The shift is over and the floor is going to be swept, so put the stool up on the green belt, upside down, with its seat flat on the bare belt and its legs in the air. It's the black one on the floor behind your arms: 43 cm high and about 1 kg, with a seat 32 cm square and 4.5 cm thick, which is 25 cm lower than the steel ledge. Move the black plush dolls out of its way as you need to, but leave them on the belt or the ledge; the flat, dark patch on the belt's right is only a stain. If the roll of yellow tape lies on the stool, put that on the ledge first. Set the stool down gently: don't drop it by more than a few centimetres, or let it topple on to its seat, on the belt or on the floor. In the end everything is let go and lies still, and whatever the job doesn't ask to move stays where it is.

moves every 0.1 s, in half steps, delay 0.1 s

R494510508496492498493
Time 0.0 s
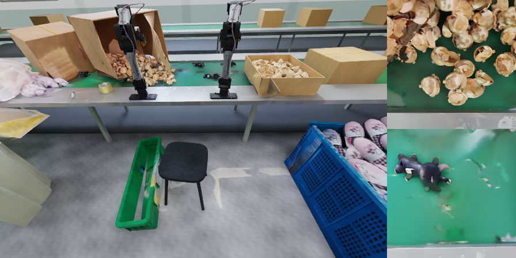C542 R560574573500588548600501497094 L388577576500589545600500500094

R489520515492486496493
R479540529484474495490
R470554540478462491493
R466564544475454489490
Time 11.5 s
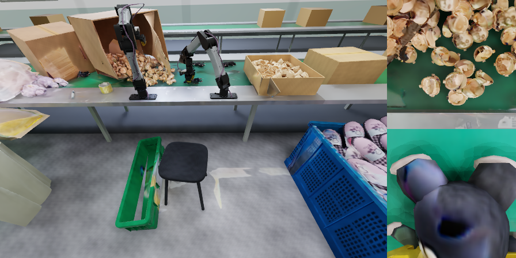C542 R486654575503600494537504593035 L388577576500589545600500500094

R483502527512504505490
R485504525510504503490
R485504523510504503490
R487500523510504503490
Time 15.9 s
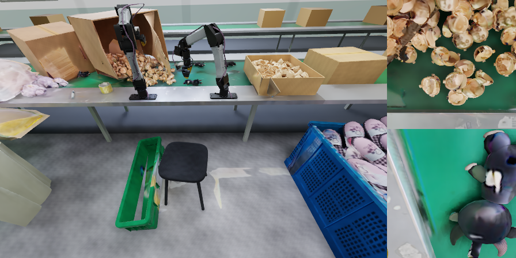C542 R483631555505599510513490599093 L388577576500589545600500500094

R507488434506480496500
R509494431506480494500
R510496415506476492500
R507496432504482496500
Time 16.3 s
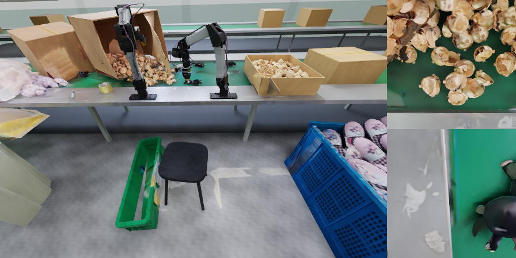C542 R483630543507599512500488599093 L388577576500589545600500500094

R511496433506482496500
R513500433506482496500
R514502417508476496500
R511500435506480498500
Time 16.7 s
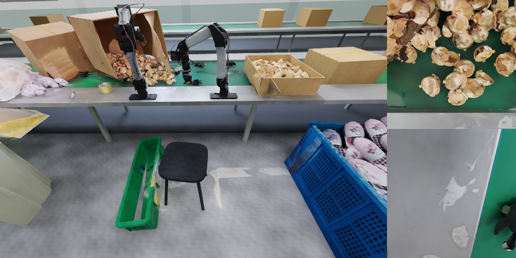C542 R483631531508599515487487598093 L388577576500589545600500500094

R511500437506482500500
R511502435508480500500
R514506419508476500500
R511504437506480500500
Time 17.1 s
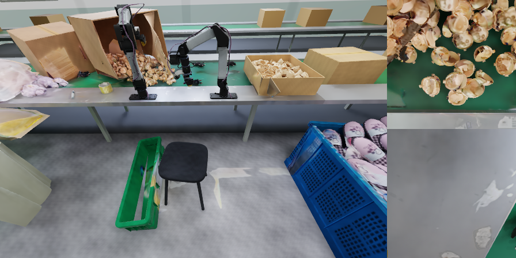C542 R485631519508598518473485595093 L388577576500589545600500500094

R511504441506482502500
R511506437506480504500
R514508421508474504500
R507506442506480506500
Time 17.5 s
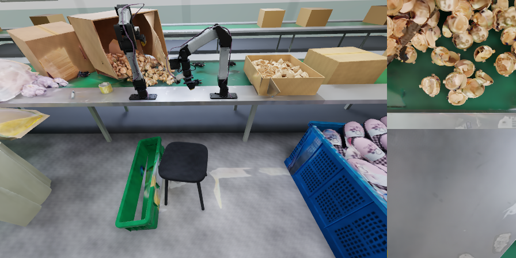C542 R487632507507598521459484590093 L388577576500589545600500500094

R505508446504482508500
R507510442505480510500
R510514425507474510500
R510518415505470512500
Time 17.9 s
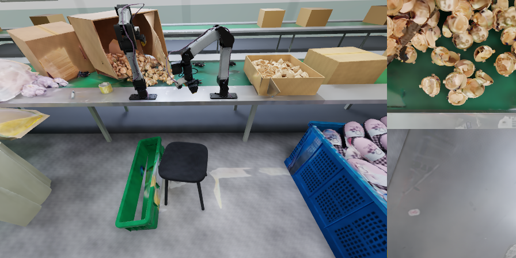C542 R489634497503597523447482583093 L388577576500589545600500500094

R510520419505472512500
R510524421505474512500
R503516448503484512500
R505524448503484510500
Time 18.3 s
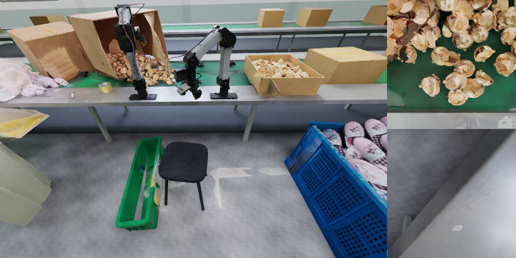C542 R491637483495597524434479572093 L388577576500589545600500500094

R509532443505482510500
R514540429505476510500
R511534443502482508500
R507536448503484510500
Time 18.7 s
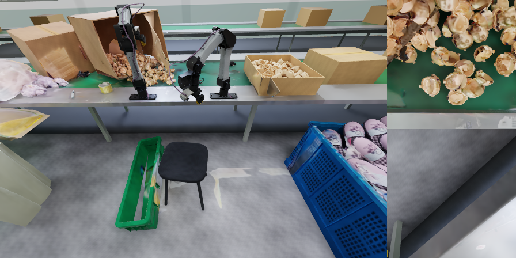C542 R494641473490596524426476562093 L388577576500589545600500500094

R507538444503482512500
R514548429503478512500
R511538445503484510500
R509540447501486512500
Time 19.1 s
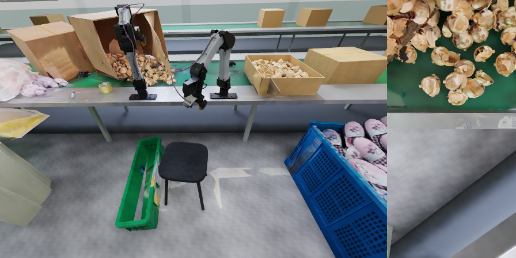C542 R497646463484596524419473553093 L388577576500589545600500500094

R509542445501484514500
R517550433501478516500
R513542449501484512500
R509542449497486514500
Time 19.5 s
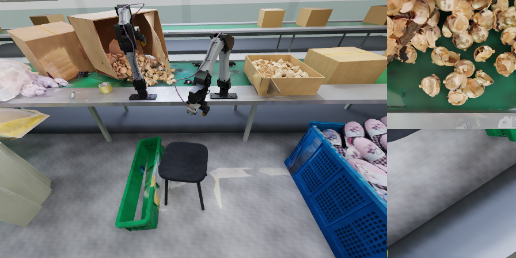C542 R501652454478595522415470543093 L388577576500589545600500500094

R509544445497486516500
R517552433497480518500
R515542447497484514500
R509542447495486516500
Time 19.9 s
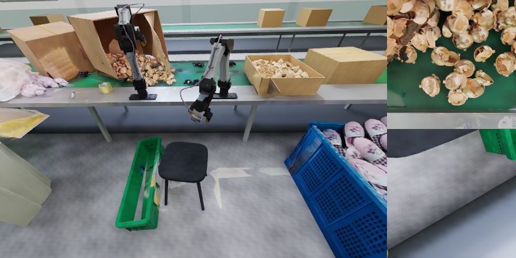C542 R504659445471594519412466534093 L388577576500589545600500500094

R507542442493486518500
R513554433493482520500
R513540441493486516500
R507536436489486519500
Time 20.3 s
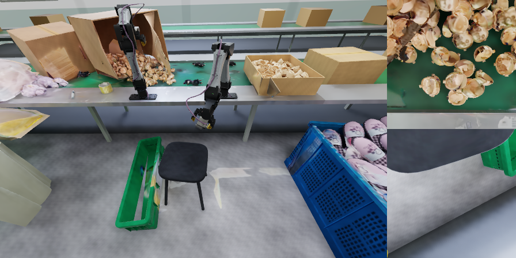C542 R508667439465592516411462525093 L388577576500589545600500500094

R504536430487486521500
R512548419487484523500
R511540437489486519500
R509538437487488521500
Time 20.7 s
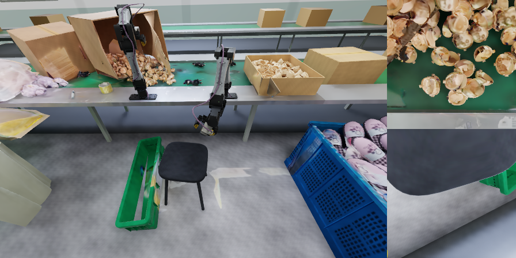C542 R512674430458590510412457518093 L388577576500589545600500500094

R507540436483488523500
R512550425483484525500
R513540439485486521500
R509542443485488523500
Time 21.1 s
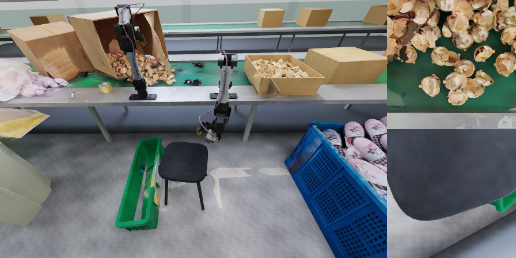C542 R515682422451587503414451513093 L388577576500589545600500500094

R503540448483490525500
R503546448485490525500
R506540456487490523500
R502528460487492521500
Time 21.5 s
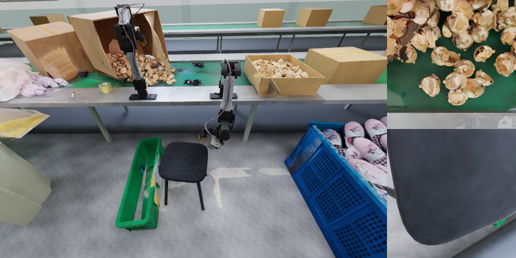C542 R517690417445583497417445509093 L388577576500589545600500500094

R496522468487494519500
R495520478489494519500
R493518486493494516500
R495518488495494516500
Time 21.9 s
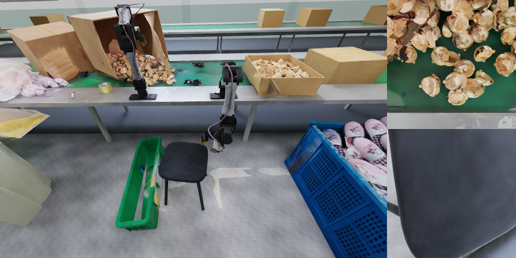C542 R517693414440580493420441510093 L388577576500589545600500500094

R495516488495496514500
R497516488495496514500
R497516490495496514500
R498510492497496512500
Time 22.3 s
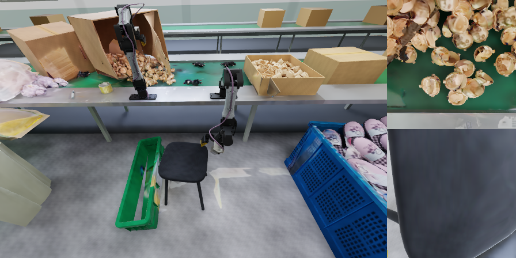C542 R517696414437577491422438509093 L388577576500589545600500500094

R498504494497496510500
R496500494496498508500
R498498494496498508500
R498500496498498508500
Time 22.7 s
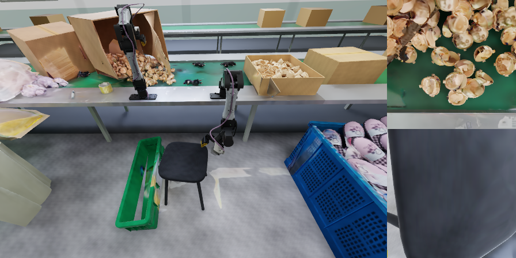C542 R517697413436576490423437509093 L388577576500589545600500500094

R498500496498498508500
R498500498498498506500
hold
hold
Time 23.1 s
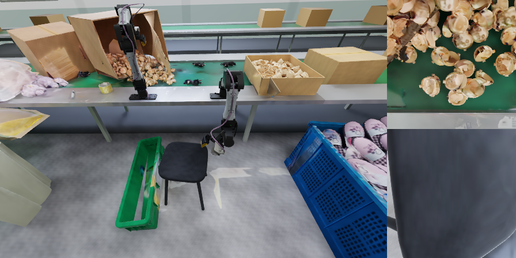C542 R517697412434575489425435509093 L388577576500589545600500500094

hold
R500502506
R502504506
R502504506
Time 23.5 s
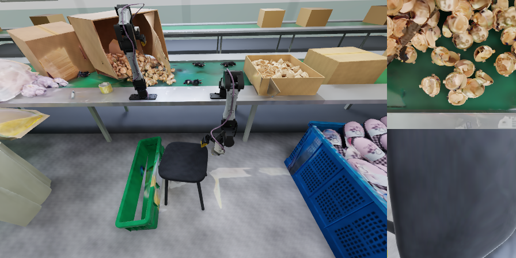C542 R517697412434574489425434510093 L388577576500589545600500500094

R500526504
R498546502502500502500
R494570498502502504500
R491578488498502508500
R489568481494502508500
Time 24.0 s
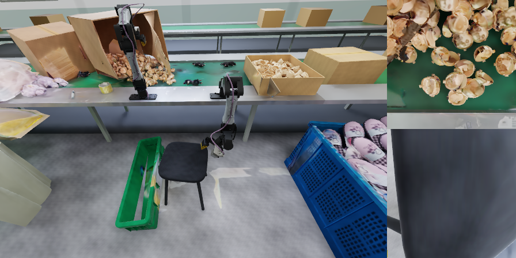C542 R516708415433574492426433507093 L388577576500589545600500500094

R481552479495502518500
R473538481495500528500
R467526484498500536500
R463518490500500538500
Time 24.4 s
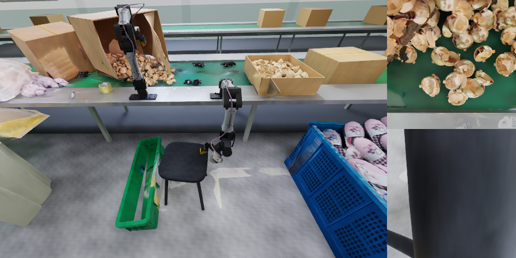C542 R513718414426566492433426507093 L388577576500589545600500500094

R464506492500500540500
R463498490500500542500
R465490490500500542500
R469488490500500542500
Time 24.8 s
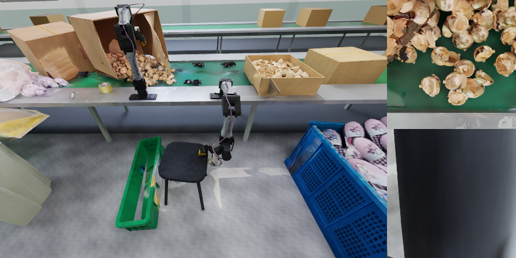C542 R508722415413549493450413504093 L388577576500589545600500500094

R477484489500502532500
R481484489500502532500
R481484489500502534500
R481488489500500538500
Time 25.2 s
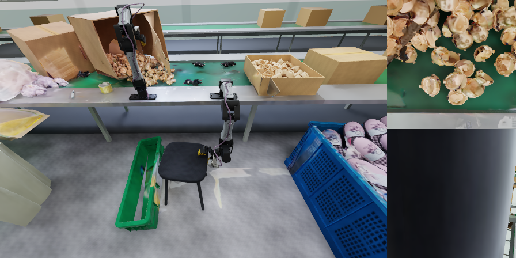C542 R505722414408538493462407502093 L388577576500589545600500500094

R482490495502500540500
R484486495502500536500
R488482491498502532500
R491476482495502522500
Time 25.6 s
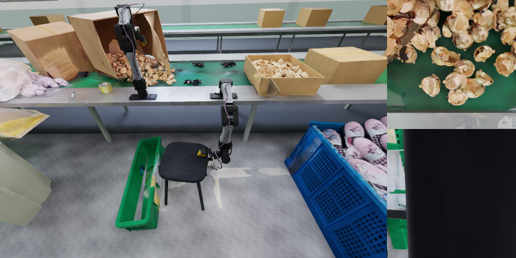C542 R503724416403522492478402497093 L388577576500589545600500500094

R493476480493502512500
R495476482492502506500
R495482484492502504500
R497484486492502504500
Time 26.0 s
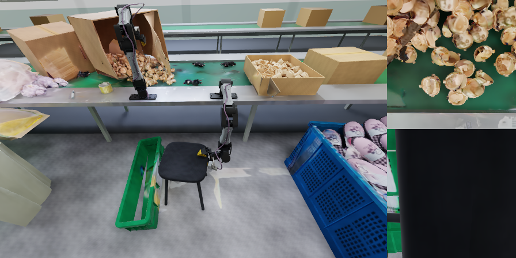C542 R503723415402517492483402498093 L388577576500589545600500500094

R497486486492502502500
R497490488494502502500
R497492490
R498494492
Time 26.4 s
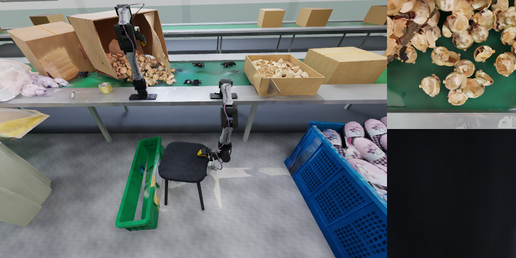C542 R503722414402516493484401500093 L388577576500589545600500500094

R498496496
R498496496
R498498496
R498498496
R500498496
hold
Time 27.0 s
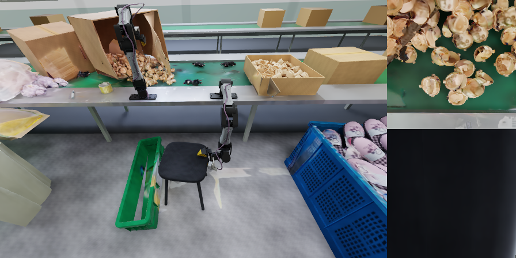C542 R503721414401516493484401500093 L388577576500589545600500500094

hold
hold
R500498500500500500460
R500498498500500500460
R500498500500500500460
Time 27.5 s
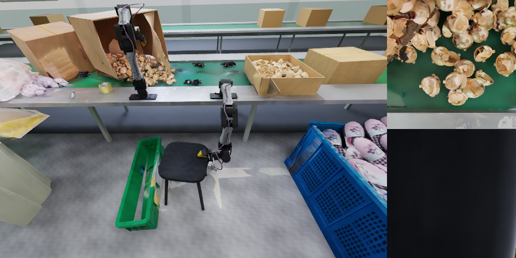C542 R503721414401516493484401500054 L388577576500589545600500500094

R500498500500500500460
R500502500500498498460
R500504500500498496460
R500504500502498496460
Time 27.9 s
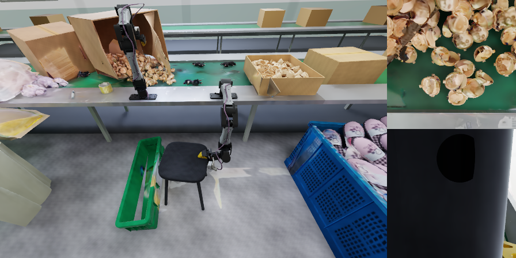C542 R502721414401514493485401501044 L388577576500589545600500500094

R502504500502498496460
R492498502500500498490
R484490503
R468476506496502502490
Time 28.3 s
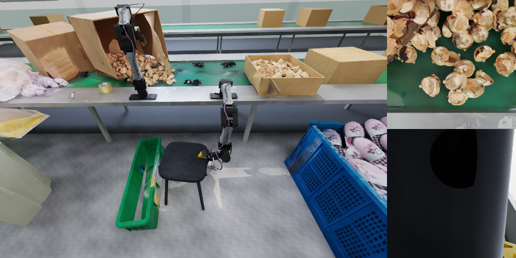C542 R502720414401515493485401501044 L388577576500589545600500500094

R452464506494504504490
R436452507492508506490
R428442506488510509490
R420422508483514511490
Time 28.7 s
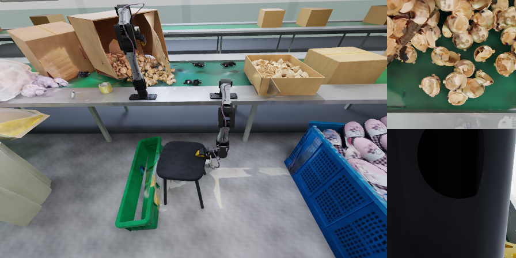C542 R496719417402517493483401500044 L388577576500589545600500500094

R412404506477514513490
R432366499471516518490
R452332492465518520490
R475348483465516520490
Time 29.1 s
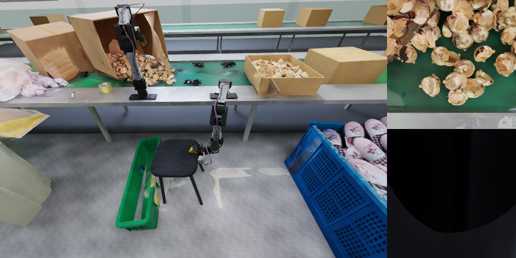C542 R486712423402519496481402497042 L388577576500589545600500500094

R490324466461518522490
R490348458453518524490
R490362462451520525490
R490336464447524529490
